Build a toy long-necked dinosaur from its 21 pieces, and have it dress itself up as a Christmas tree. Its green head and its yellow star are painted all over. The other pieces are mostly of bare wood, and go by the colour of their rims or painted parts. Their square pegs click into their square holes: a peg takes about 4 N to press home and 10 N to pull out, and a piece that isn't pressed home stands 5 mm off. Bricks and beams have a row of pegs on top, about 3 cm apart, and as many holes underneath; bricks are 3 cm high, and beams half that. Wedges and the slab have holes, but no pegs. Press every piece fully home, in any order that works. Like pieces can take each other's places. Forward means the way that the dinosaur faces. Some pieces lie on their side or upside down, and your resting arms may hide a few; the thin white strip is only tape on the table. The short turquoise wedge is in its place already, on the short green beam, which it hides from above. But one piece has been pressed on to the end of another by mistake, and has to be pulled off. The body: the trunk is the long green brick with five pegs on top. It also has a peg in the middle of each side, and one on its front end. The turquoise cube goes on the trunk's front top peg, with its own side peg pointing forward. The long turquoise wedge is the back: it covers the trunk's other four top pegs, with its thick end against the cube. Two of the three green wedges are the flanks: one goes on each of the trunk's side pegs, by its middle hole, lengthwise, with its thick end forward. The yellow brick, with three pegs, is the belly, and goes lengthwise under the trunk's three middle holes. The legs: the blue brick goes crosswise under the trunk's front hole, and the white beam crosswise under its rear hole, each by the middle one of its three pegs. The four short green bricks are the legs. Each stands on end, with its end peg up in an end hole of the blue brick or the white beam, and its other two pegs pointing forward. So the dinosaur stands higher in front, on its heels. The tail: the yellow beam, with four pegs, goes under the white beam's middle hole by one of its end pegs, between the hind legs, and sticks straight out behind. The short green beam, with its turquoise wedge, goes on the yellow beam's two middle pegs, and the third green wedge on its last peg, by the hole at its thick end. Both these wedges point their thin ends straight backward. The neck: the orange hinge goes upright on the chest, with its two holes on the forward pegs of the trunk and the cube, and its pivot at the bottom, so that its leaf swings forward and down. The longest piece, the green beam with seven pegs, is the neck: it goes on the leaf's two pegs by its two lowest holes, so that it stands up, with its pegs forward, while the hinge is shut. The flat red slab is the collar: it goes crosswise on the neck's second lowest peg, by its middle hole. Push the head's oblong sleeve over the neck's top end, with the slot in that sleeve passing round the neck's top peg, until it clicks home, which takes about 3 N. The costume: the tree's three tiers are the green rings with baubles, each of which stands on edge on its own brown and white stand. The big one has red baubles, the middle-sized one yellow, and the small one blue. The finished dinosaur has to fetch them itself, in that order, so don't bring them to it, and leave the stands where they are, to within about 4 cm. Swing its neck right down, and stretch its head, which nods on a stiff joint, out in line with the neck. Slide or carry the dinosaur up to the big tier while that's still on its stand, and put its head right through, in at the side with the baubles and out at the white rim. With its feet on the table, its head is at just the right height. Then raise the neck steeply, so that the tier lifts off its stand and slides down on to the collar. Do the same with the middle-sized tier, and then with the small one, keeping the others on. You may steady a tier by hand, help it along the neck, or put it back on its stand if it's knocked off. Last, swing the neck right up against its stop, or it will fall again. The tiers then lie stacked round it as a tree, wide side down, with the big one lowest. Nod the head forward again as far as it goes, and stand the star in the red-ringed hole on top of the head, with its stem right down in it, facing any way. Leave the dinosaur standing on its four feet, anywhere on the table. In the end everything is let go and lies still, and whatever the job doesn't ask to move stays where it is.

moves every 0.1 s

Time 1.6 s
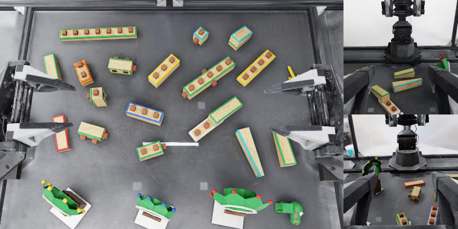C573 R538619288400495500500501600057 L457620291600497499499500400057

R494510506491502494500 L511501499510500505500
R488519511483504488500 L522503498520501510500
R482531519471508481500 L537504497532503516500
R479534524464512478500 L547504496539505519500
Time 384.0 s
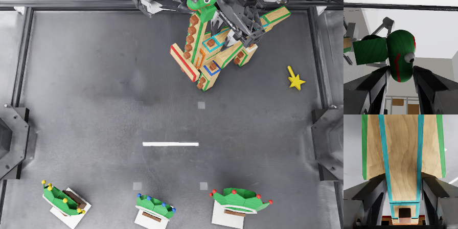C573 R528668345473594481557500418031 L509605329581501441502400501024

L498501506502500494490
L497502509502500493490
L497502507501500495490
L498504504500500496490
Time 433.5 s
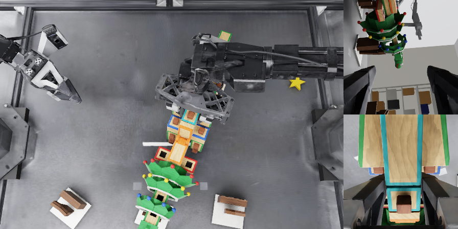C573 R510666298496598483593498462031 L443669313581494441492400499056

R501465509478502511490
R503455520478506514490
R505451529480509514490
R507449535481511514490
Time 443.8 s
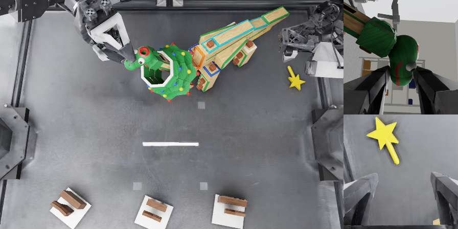C573 R582681338500600497400500498056 L485623313566501425504400503025

R519515485498467500500 L549476540502496498490
R514512488498475500500 L543484537501496499490
R508508491499487500500 L537492532501496499490
R505505494499495499500 L533497528501496500490
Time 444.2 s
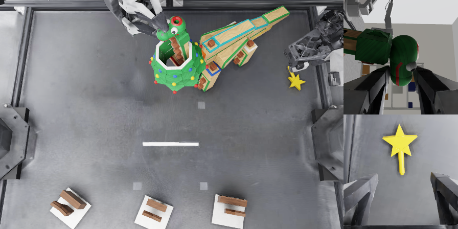C573 R585684336501600497404500472056 L499616323567499426500400502025

R503503495 L531500526502497500490
R502503495 L530503525502497501490
R501503495 L525504521501497501490
R501503494 L520505517
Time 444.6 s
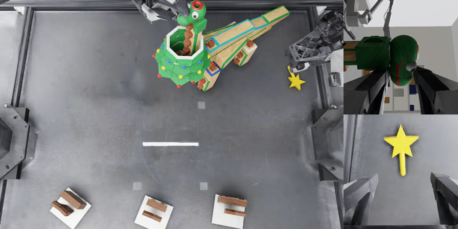C573 R586684336501600496404500472056 L507615329568498426498400501025

R501503495 L513506513501498502490
R500502497 L508506508501498502490
L505506506502498502490
L504507505502498502490
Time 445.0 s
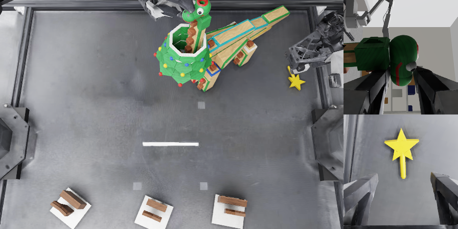C573 R586685335502600496404500472056 L509615330568498426499400502025

L504507505502498502490
L504508506502498502490
L504507505502498502490
L504507505502498502490
L506507505502498502490
L507506506502498502490
L508506507502498502490
L508505507502498502490
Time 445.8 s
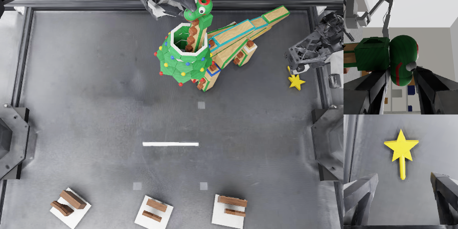C573 R586685335502600496404500471056 L510615331568498426499400502025

L509505507502498502490
L509505507502498502490
L508504507502498501490
L508504506503498501490
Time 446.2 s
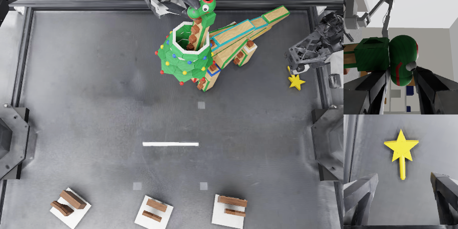C573 R586685335502600495404500471056 L511614332568498426500400503025

L507505506503498501490
L506504505503498501490
L505504504503498500490
L504504504503498500490
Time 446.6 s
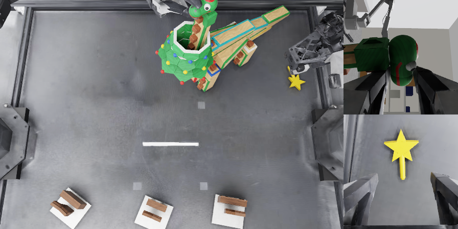C573 R586685335502600495404500471056 L512614332568498426500400504025

L504504504503498500490
L504504504503498500490
L504505504503499500490
L504505503503499500490
R501511501499499500500 L502502502504498500490
R502523502499498501500 L500499500503498501490
R503531501 L500499500503498501490
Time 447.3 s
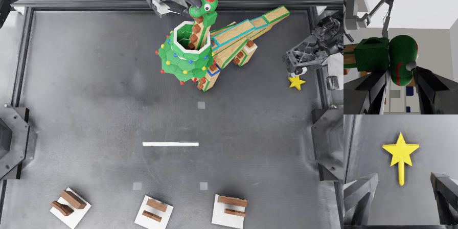C573 R586690335502600495405500468056 L512614332568498427501400503025

R503532501 L501499501503498500490
R503528500 L501498501503499500514
R503524500 L501499501503499500511
R502514501500500500483 L501499500503499500508
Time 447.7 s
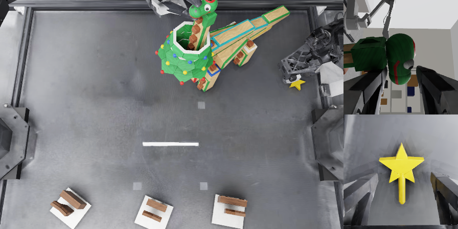C573 R586699335501600495405499468053 L511614332568498427500400503032

R503506500500501500483 L502501501
R502501500500501500490 L502501501
R502500500 L502501502
R502500501 L502501501
R502500500 L502501501
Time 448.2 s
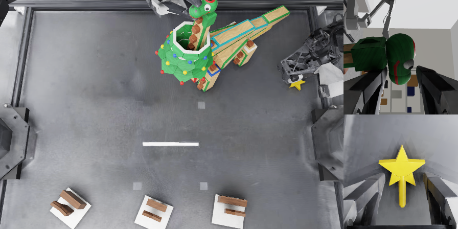C573 R586700335501600495405499468040 L511614332568498427500400503032

R502500500 L502501502
R501500500500500500492 L493501508
R501500500500500500492 L483502513
R500500500500500500463 L470500515
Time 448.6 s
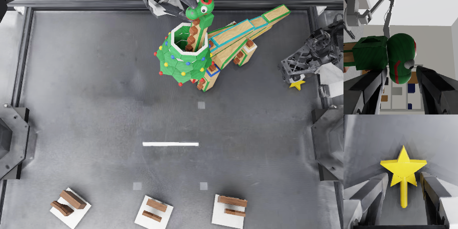C573 R587700335501600495405499469030 L508615332566499425501400502033

R500500500500500500467 L461499517502497500500
R500500500500500500476 L452494515502496499500
R500500500500500500476 L446493513502496499500
R500500500500500500476 L453492513502495498500
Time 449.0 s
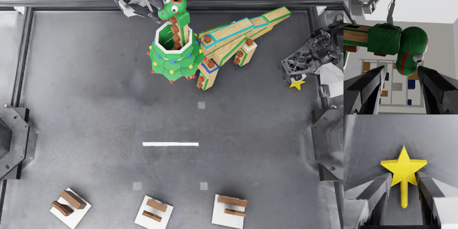C573 R587700335501600495405499469026 L493618333566501425504400503035

L462490511502495498500
L478485506503497496500
L489484503503498496500
R497487503502503500490 L496484504503498496500
